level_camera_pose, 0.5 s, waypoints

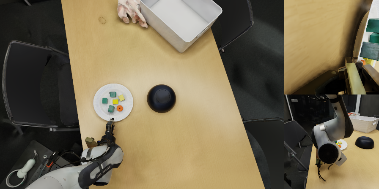R -170 1061 84, 4 54 84, 2 -84 54, 7. Camera 1078, 0 98 22, 100 0 0
R457765271504554584502416554007

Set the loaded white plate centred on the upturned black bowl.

R458756271504536593501407536000
